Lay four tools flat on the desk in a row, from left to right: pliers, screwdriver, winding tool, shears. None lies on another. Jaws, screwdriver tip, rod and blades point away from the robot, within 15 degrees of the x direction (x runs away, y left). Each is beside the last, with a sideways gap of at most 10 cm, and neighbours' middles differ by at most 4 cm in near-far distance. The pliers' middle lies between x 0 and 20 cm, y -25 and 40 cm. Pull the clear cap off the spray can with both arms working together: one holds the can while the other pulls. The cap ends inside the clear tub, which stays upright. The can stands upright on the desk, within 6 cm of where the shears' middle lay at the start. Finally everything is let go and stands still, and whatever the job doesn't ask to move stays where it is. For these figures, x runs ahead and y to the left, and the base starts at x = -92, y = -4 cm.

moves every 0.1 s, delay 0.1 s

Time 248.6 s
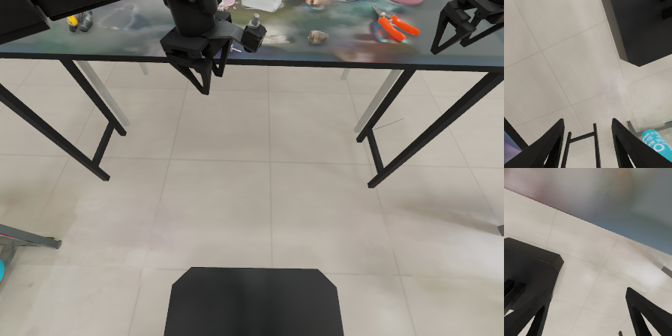C561 R609573360497600508594500534077e629523280 L487573332509600496459500409049e417519303

B521503500
B521503500
B520503500
B520503500
B520503500
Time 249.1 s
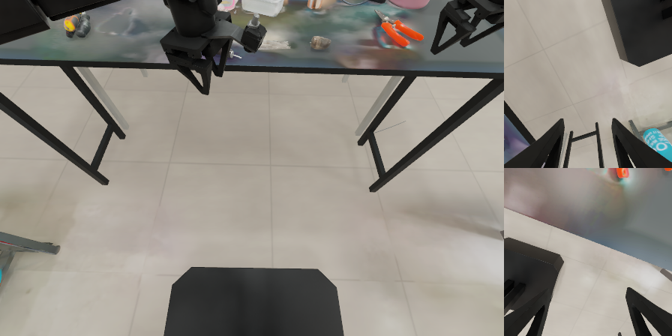C561 R604571363497600508594500535077e625520283 L483571334509600496460500408049e412517305

B520503500
B521503500
B521503500
B521503500
B521503500
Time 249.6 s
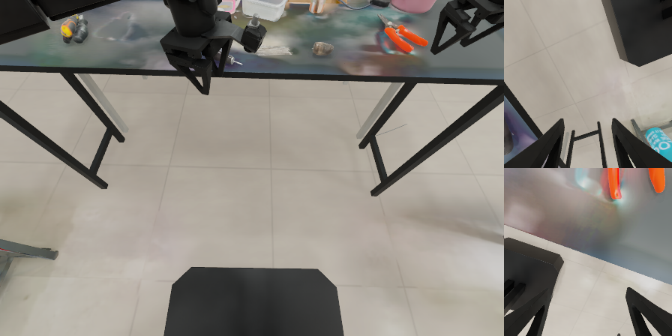C561 R603569362497600508594500535077e624519281 L481569333509600496460500408049e411515303

B520503500
B520503500
B520503500
B520503500
B520503500
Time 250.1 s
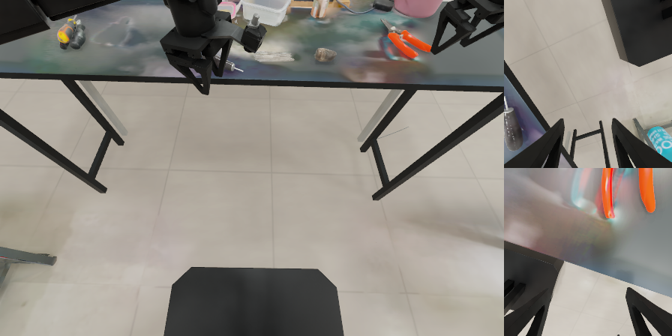C560 R605570363497600508594500535077e626519282 L483570333509600496460500408049e413516303

B521503500
B521503500
B521503500
B521503500
B520503500
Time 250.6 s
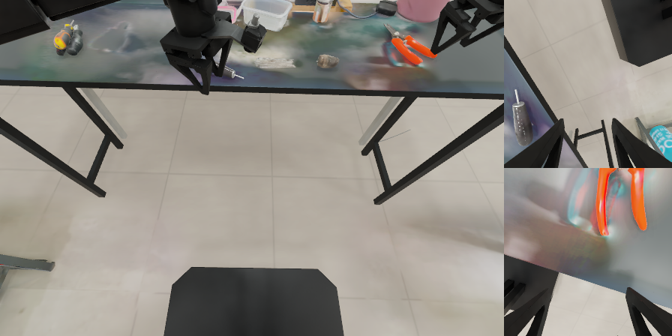C560 R605570366497600508594500535077e626520285 L484571337509600496460500408049e413517307

B520503500
B520503500
B520503500
B521503500
B521503500
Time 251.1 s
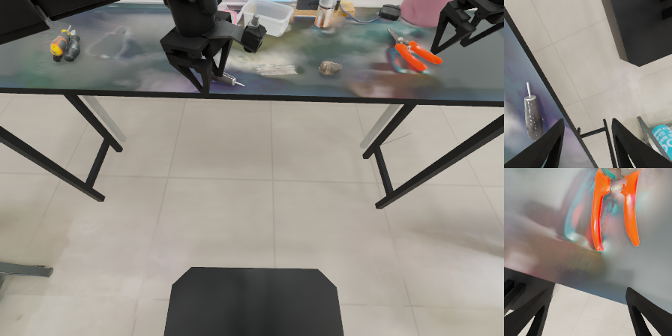C560 R605570363497600508594500535077e626520283 L483570334509600496461500408049e413516304

B521503500
B520503500
B520502500
B520502500
B520502500
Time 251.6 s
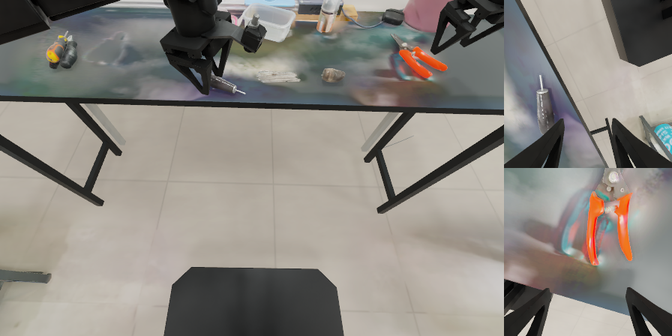C560 R602571363497600508594500535077e622520282 L480571335509600496460500408049e410517305

B521503500
B521503500
B521503500
B520503500
B520503500
